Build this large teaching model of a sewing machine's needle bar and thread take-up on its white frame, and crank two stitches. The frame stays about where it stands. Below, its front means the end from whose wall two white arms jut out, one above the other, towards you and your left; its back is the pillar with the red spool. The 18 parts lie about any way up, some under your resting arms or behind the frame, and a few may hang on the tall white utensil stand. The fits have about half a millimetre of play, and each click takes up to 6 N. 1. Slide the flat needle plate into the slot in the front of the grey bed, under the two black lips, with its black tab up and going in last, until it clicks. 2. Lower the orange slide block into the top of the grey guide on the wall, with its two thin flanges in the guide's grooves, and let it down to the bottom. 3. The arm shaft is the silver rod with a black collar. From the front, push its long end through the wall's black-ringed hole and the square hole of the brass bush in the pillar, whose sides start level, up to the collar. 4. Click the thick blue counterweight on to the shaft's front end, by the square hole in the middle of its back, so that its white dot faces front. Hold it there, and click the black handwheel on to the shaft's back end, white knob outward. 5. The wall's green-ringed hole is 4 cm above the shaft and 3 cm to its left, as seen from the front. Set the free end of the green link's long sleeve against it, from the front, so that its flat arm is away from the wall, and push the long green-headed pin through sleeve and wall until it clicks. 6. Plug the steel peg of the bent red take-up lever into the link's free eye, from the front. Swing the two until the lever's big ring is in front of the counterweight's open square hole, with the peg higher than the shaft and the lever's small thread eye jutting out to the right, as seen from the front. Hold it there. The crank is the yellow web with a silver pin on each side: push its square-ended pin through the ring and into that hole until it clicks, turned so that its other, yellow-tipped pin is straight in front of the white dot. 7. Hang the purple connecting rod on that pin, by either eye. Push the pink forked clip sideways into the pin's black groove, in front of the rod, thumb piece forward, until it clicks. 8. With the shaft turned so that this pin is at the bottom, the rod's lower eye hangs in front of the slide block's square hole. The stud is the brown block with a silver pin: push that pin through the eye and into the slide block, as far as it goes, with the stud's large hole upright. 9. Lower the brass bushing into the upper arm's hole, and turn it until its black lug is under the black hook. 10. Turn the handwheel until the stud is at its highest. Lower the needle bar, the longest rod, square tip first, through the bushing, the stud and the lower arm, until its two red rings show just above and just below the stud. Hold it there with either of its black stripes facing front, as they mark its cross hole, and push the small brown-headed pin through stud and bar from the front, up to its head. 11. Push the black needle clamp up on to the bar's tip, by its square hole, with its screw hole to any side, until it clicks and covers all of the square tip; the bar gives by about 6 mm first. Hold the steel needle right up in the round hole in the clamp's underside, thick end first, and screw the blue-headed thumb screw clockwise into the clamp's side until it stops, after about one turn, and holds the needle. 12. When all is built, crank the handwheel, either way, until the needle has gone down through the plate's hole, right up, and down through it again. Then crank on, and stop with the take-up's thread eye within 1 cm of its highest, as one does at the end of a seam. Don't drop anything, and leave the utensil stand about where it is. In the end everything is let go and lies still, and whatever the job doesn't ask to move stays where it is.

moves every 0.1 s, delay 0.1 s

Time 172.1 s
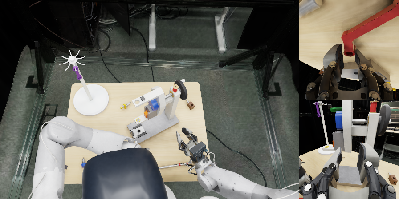C564 R538747335445471578582500558031e620711252 L501811323528594519406523523022e421702314

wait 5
R498497498503501500500 L500495500
R497494495506502500500 L500489500
R496492491510504499500 L500478501
R495490488514505499500 L500470502499500499490
R494491487516505499500 L502459502497499496490e488468500
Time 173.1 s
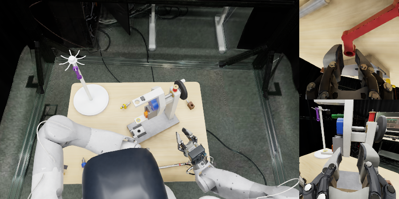C564 R537742332449459576585491552031e619713257 L501805322528594517406524523022e418697314

R495492487516505499500 L501452503496498495490e484464498
R494493487516505499500 L502444504496498494490
R494493487517505499500 L503441503496498492490
R494494488514504499500e494518505 L504439503496498492490
